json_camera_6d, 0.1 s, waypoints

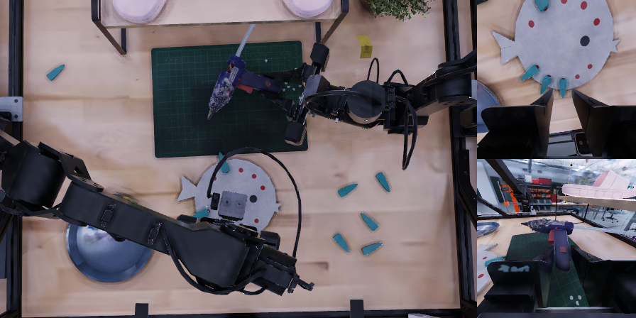R 53 -133 777, -93 -29 24, 31 -95 3, 26. L -20 141 792, 0 7 100, 98 19 -2, 27. Camera 844, 0 -6 -100
{"right": {"position": [0.053, -0.133, 0.777], "rotation": [-0.217, -0.097, -0.971, 0.306, -0.952, 0.026], "gripper": 0.026}, "left": {"position": [-0.020, 0.141, 0.792], "rotation": [0.191, -0.979, 0.065, 0.982, 0.190, -0.017], "gripper": 0.027}}

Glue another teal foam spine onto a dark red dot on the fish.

{"right": {"position": [0.053, -0.133, 0.777], "rotation": [-0.214, -0.097, -0.972, 0.298, -0.954, 0.030], "gripper": 0.000}, "left": {"position": [-0.026, 0.086, 0.768], "rotation": [-0.024, -0.997, 0.073, 1.000, -0.024, -0.002], "gripper": 0.027}}
